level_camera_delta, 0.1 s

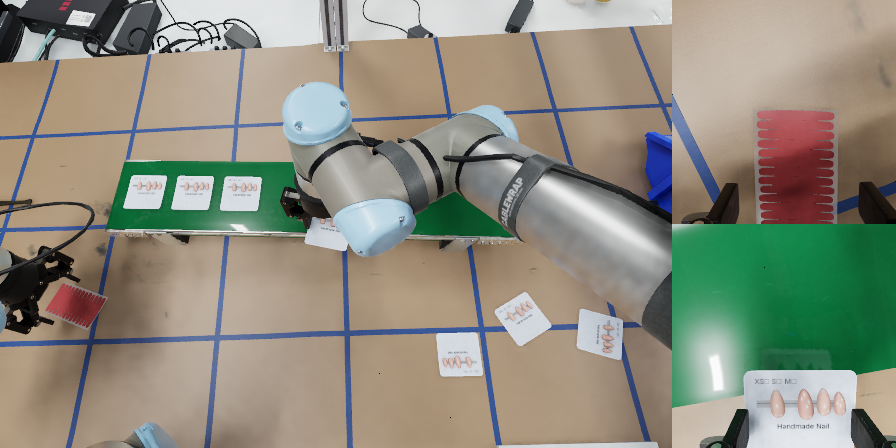R -47 690 301, 0 100 0, 97 0 -22, 72. L -552 768 198, 1 100 0, 35 0 94, 79. Camera 811, -5 91 40, 100 5 0

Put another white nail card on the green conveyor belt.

R451472552500480500490 L500500500500500500499
